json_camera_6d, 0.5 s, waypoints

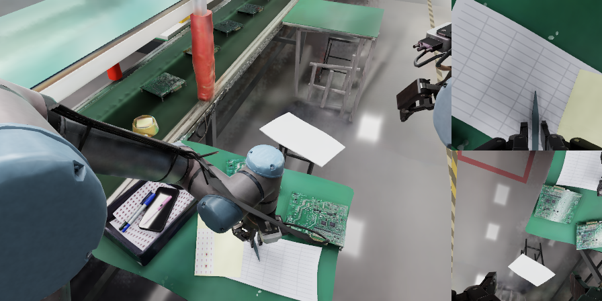R 367 -60 543, 7 31 95, -99 -8 10, 88. L 79 242 804, 0 72 69, -98 15 -15, 18. Camera 756, 0 -72 -70
{"right": {"position": [0.367, -0.060, 0.543], "rotation": [-0.103, 0.946, -0.307, -0.992, -0.077, 0.096], "gripper": 0.088}, "left": {"position": [0.079, 0.242, 0.804], "rotation": [0.216, 0.676, -0.704, -0.976, 0.151, -0.155], "gripper": 0.018}}

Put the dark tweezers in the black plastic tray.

{"right": {"position": [0.367, -0.060, 0.543], "rotation": [-0.103, 0.946, -0.307, -0.992, -0.077, 0.096], "gripper": 0.088}, "left": {"position": [0.079, 0.247, 0.808], "rotation": [0.216, 0.678, -0.702, -0.976, 0.151, -0.155], "gripper": 0.000}}
